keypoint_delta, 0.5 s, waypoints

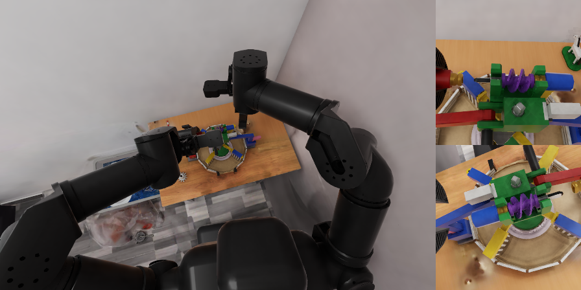R 83 695 315, 5 97 -23, 10 22 97, 24. L -90 731 283, 14 85 51, 20 48 -85, 18. Camera 908, -1 95 31, 100 1 0

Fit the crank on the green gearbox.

R500500500500501504499499496 L506501503497491515505508484
